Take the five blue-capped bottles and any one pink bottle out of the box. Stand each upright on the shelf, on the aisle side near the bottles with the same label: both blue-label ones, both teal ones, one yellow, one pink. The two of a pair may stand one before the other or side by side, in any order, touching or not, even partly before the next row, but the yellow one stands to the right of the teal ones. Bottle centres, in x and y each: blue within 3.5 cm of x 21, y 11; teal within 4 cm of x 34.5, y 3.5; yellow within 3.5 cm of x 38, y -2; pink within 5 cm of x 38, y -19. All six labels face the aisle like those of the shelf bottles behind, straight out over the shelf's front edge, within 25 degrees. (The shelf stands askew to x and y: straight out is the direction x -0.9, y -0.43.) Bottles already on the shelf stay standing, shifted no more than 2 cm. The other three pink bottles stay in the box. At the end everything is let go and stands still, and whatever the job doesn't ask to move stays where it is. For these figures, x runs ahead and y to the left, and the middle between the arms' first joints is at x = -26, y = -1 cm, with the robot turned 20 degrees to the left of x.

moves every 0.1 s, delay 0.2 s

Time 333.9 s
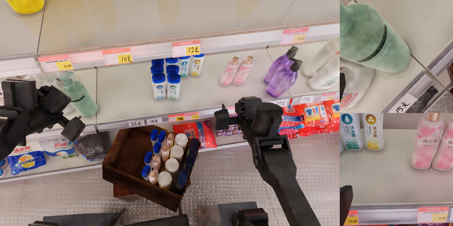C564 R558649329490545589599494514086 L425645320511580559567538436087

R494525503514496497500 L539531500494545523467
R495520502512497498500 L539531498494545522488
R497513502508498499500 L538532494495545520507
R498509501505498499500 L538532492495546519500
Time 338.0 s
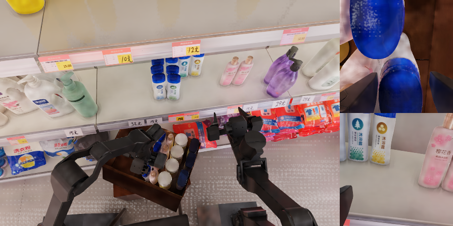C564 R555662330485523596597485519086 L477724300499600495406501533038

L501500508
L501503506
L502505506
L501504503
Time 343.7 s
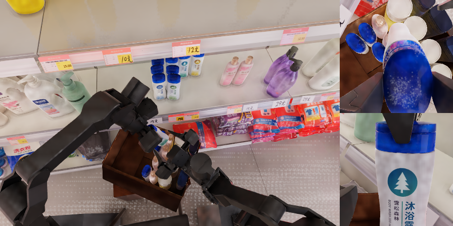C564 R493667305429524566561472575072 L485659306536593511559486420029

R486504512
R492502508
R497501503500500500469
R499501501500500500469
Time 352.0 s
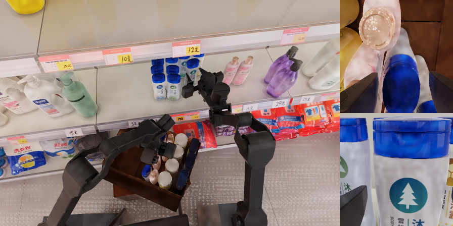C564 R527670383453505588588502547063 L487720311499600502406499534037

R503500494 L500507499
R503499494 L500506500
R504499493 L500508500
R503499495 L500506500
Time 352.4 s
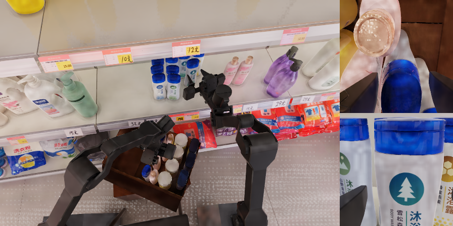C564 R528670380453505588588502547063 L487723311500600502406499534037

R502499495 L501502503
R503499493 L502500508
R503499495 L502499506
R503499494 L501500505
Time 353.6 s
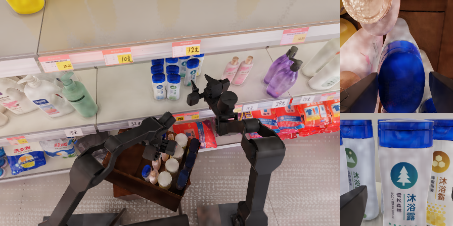C564 R532670373453505588588502547063 L488725315499600502406499534037

R503498495 L501501501
R503499493
R503500494
R502500494 L500500501500500500481
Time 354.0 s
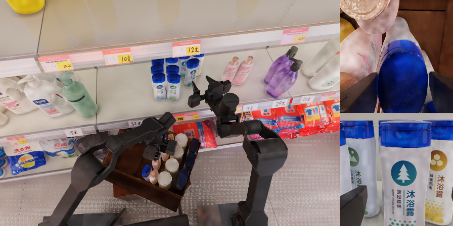C564 R533669371453505588588502547063 L488726316499600502406499534037

R504499493 L500501500500500500481
R503499495 L500500501500499500487
R501499498 L500500500500500500489
L501500500500500500490
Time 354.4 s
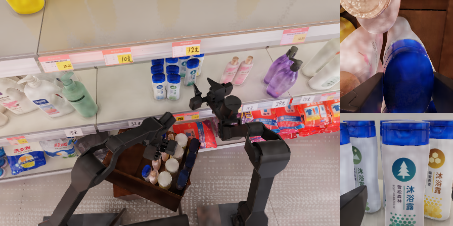C564 R535669369453504588588502547063 L488726316500600502406499534029

L500500500500500500490
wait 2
L499496500
L499491500
L498478500
L499466502
L499451502
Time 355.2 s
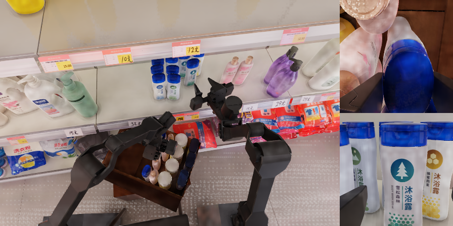C564 R535669368453504588588502547063 L488724316499600501406499533029

L498441502
R501500494 L498437501500495499490
R503500489 L499437501499491498490
R505499476501500500506 L499445498497483497490
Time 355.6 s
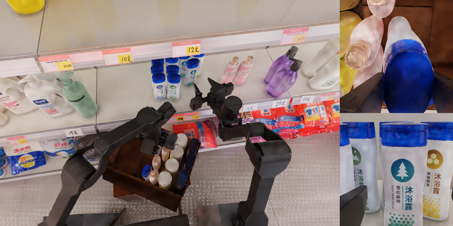C564 R535669368453504588588502547063 L487705317499600501406499533029

R508498466501499500506 L499452497496477497490
R506498454500499499507 L498464496494467496490
R504496447500498497500 L498471495493461494490
R492498444501496495506 L499479494491455493490
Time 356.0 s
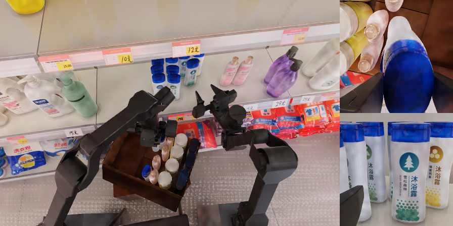C564 R537668355452504588588502548069 L486682316503600497400503501029

R484498446502495494500 L500480494491453493490
R470498449502492492505 L499481494491452493490
R464498452501491490500 L499482493490452493490
R456498454501490488500 L499482494490451493490
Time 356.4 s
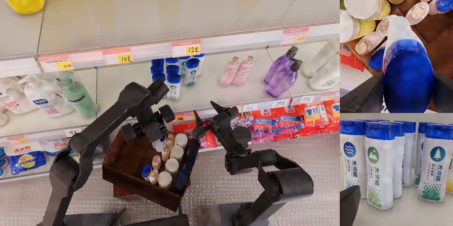C564 R531667333446506584584494554074 L485675313514599492421506439029

R453499455502490487500 L499482494491451494490
R453499456502490487500 L499482494491451494490
R454499457502490488500 L499483494491451493490
R461499464501492490500 L499482494491452493490
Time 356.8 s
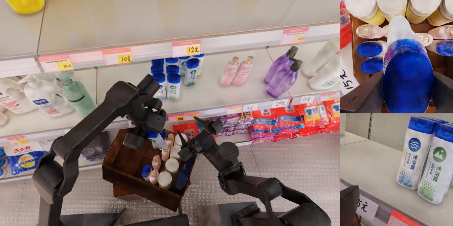C564 R512666314436515575572478566076 L485669310526596495478500402029

R467500470501493491500 L499483495491453493490
R479498481501496494505 L499485495492460494490
R486499487501497496505 L499488496494466495490
R494498496 L499490497496478497490
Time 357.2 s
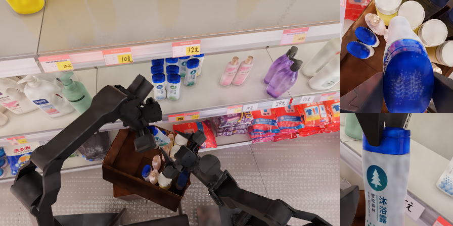C564 R499667301431523568561469573077 L485662308534594504542489410029

R498498499 L500493499497486498490
L500496499499494499490
L500497500
hold
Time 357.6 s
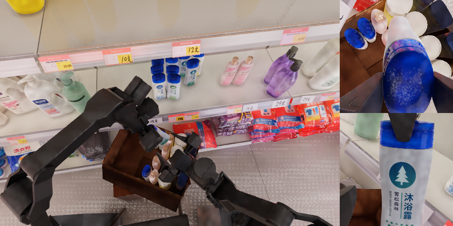C564 R498666300430524567560468573080 L485660307534594508561485422029

hold
hold
L500498500
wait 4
R496501503
R492502507499501501500
R485502514499501502495
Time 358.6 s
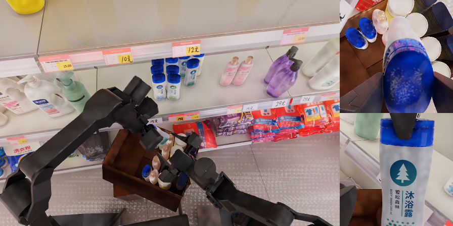C564 R498667300430524567560468573080 L485660307534594509561485422029

R480503519499501502495
R480504519499500501494
R482504518
R488503513
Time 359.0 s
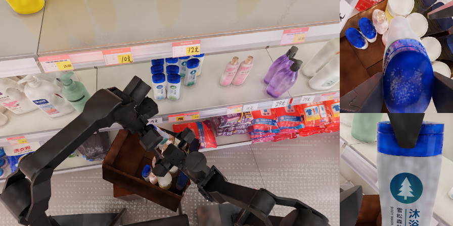C564 R491668307430524568561469573074 L485660307534594509561485422029

R492502508
R496502504500501500470
R498500502500500500470
R500500500500500500483
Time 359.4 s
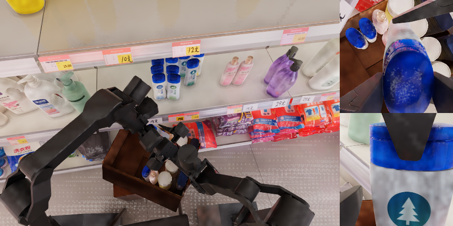C564 R487669311430524568561470573058 L485660307534594509561485422029

R500499501500500500490
R501500501500500500490
R501500501500500500490
hold
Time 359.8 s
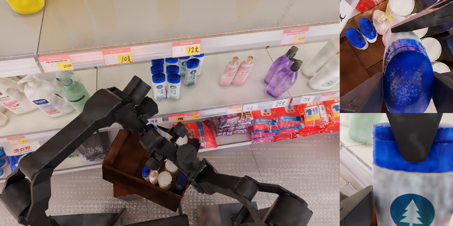C564 R487669310430524567560469574051 L485660307534593509561485423029

hold
L500499500500500500520
L500499500500500500520
L500500500500500500514
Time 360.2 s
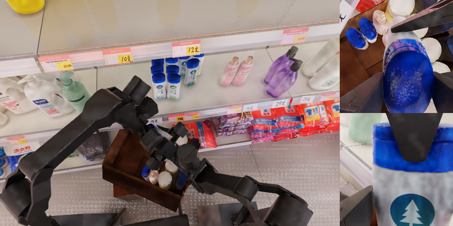C564 R487669311430524567560469574051 L485660307534593509561485422032

hold
hold
hold
hold
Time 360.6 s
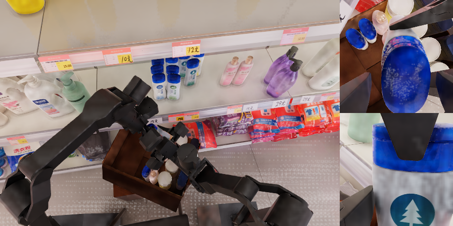C564 R487670311430525567560469574051 L485659307534593509561485422048

R503499503 L497498498
R507497506 L494495497
R516496514500502502490 L487494491501505500500
R523496521500504504490 L481495486502511501500
R534494531500506506490 L478503482504521502500
R541494539499508508490 L478509482506528502500
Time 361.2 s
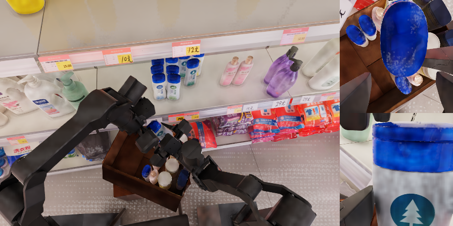C564 R491669315431524569563471572051 L482658304535593508558486420048

R546496544499511511490 L484521483507539503490
R546496547499513513490 L491528486509545504490
R546496548499514513490 L500533490509549504500
R546497549499514513490 L505534494509550505500
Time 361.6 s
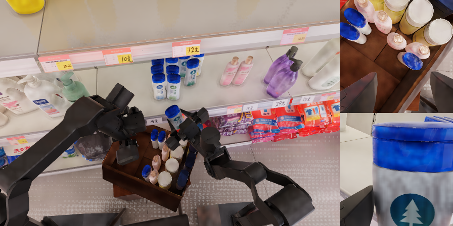C564 R510667333440515579577482561051 L473664297533594498508495400036

R539498548499512512490 L508533496510550504500
R532497548499510511490 L508533496510551504500
R518500546499507507490 L508534497509551505500
R509501545500506505490 L507534496510551505500
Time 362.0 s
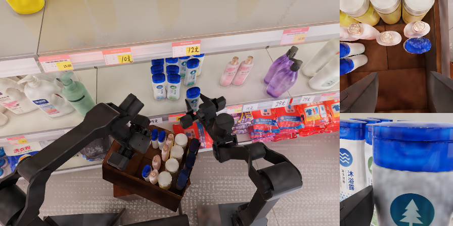C564 R526666353454508588588497547051 L475677296525596489442505419038

R497503539500503503490 L507536497510550504500
R492504536 L507537497509549504500
R491503528 L505542498509546504500
R492502521 L503545499509543504500
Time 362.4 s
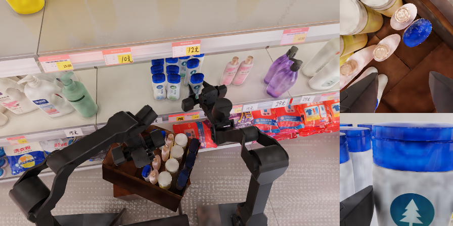C564 R527668369458506591591502542051 L478692295511599488403508477038

R494500513 L502542499507536504500
R496500508 L501537500505529503500
R498502504 L500527500503519502500
R499505502 L499518500502512501500
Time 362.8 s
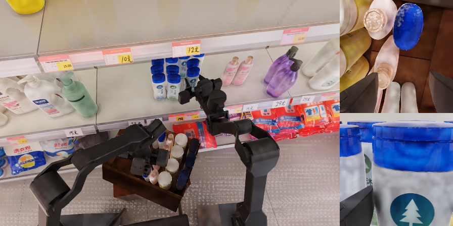C564 R524669375458507590591502542051 L480708295502600493404504529038

R500504500 L500507501502505500500
R500504500 L499503500
R501503500
hold
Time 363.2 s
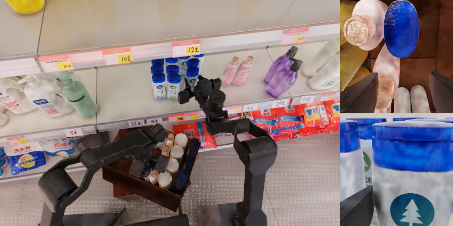C564 R524670375458506590591502542051 L480713295501600495408503539038

hold
hold
hold
hold
R499502500
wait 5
R500500500500501500515 L500504499
R500500500500501500515 L500507497500500502500
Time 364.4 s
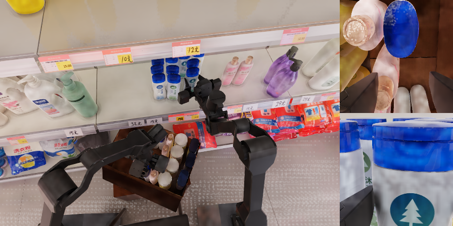C564 R524670375458506590591502542051 L480713295501600495408503539038

R499501500500500500511 L500509495
L501509495500500502500
R502499496 L500510497
R503498492 L499510499
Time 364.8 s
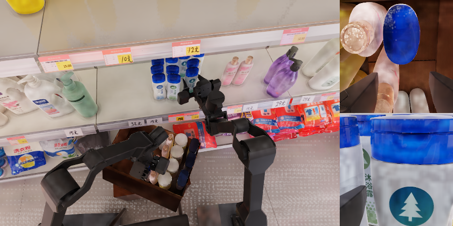C564 R524671375458506591591502542064 L480715294499600496408501539038

R503499495 L500507499
R502498495 L500506500
R504498493 L500508500
R503498495 L500507500
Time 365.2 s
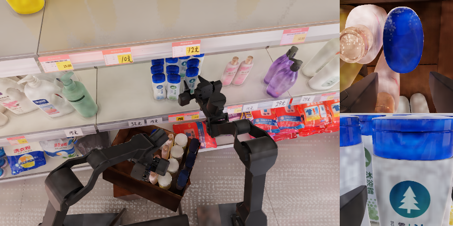C564 R525671373458506591591502542063 L480718293498600495408500539038

R503499495 L500507500
R503499492 L500508500
R503499494 L500506500
R503498495 L500506499
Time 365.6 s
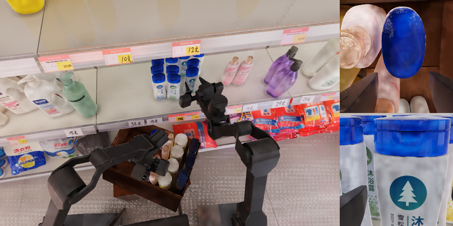C564 R526671370458506591591502542063 L480721293498600495408500539038

R504498493 L500508500
R503499495 L500506500
R503498495 L498502497
R503498493 L497501493
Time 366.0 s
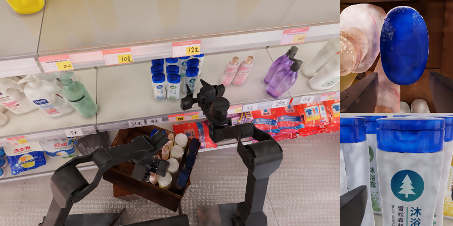C564 R527670368458506591591502542063 L480724293498600495408500539038

R502498494 L497501495
R503498495 L498500496
R505497493 L497500495
R503499495 L497500496
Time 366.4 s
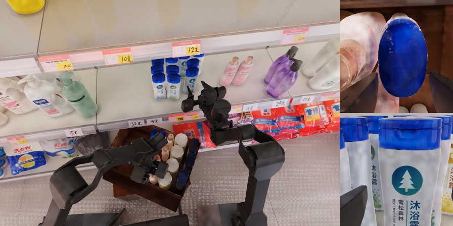C564 R528670366458506591591502542063 L479724291498600495408500539038

R502498495 L497500496
R503498493 L497499496
R502499494 L498500496
R502498494 L499503497
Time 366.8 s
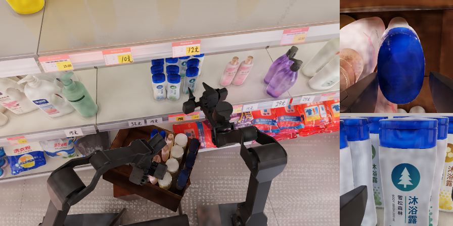C564 R529670363458506591591502542063 L477724289498600495408500539038

R504498493 L499506496
R503499495 L500505498
R502499495 L499502499
R504498493
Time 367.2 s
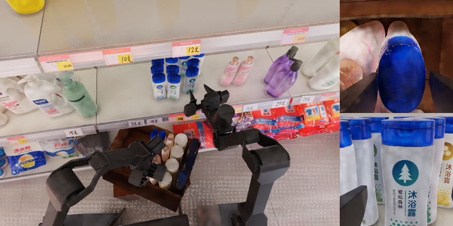C564 R530670361458506591591502542063 L477725288498600495408500539038

R503499494
R503499494 L500500500500500500480
R503499493 L500500500500500500480
R502498495 L500500500500500500487
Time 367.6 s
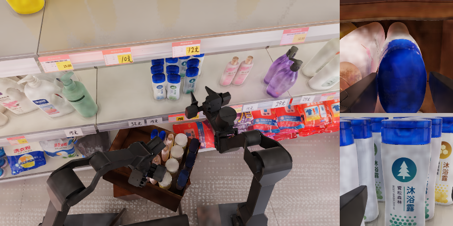C564 R531670359458506591591502542063 L477725288498600495408500539035

R501498499 L500500500500500500489
R500498500 L500500500500500500489
L501500499500500500489
L500500500
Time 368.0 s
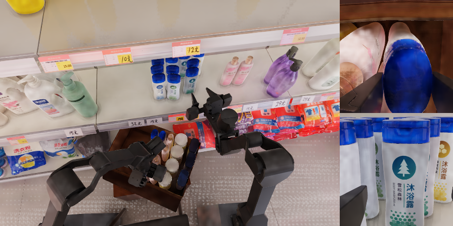C564 R532669357458506591591502542063 L477725288498600495408500539030

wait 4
L500496500
L499491500
L499478501
L499468501
L499452503
L498442502
L499437503500495499490
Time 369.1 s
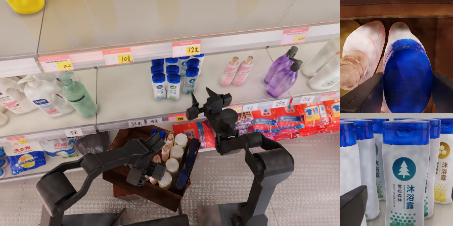C564 R532669357458506591591502542063 L476713289498600496408500539030

L500438503499492499490
R502499495 L502446506497483498490
R504499489 L503453506496476497490
R503499477500499500508 L504464509494466496490
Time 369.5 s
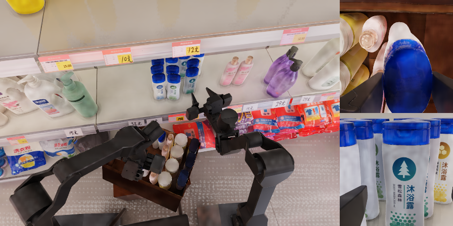C564 R532669357458506591591502542063 L476692290499600494405501531030

R503498468500499499508 L505471510493461495490
R496497457500496497508 L507478512492455495490
R490496452500495495500 L507481512491452495490
R477497449501492492505 L508482512491451494490
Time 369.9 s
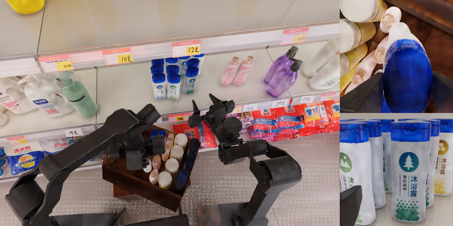C564 R533668344457506590590501543072 L477677294509599488403506475030

R468498450501490490500 L508482513491451494490
R459498452501488489500 L507483514491451494490
R455498453501487489500 L508482514492450494490
R454498454501488489500 L508482513491451494490
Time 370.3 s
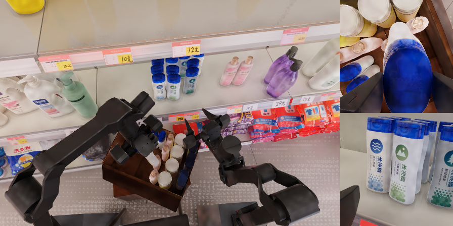C564 R521666324445511583582489556075 L480671298524596488442504418030

R455498455501488488500 L507482513491451494490
R462499462501490490505 L507482513491452494490
R469499469501491492505 L507483514492452495490
R479498480501494495500 L506485512493459495490
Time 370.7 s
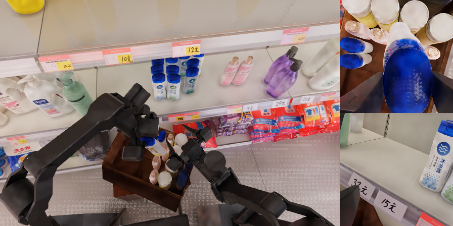C564 R503666306434520573569476569077 L483665303534594499509495400030

R487499487501497496500 L505486510495466496490
R494499494 L504490506497478497490
R498499498 L502493505498486498490
L501497502499494499490
